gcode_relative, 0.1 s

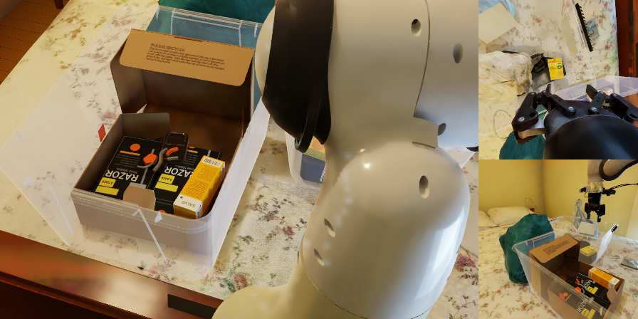R 572 129 325, -4 -7 -100, -96 26 2, 88. Camera -208 9 936, 62 23 -75, 36 -93 0

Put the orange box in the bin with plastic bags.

G91 G1 X-10.4 Y10.4 Z0.9 A-0.3 B-0.3 C-3.8 S81.8
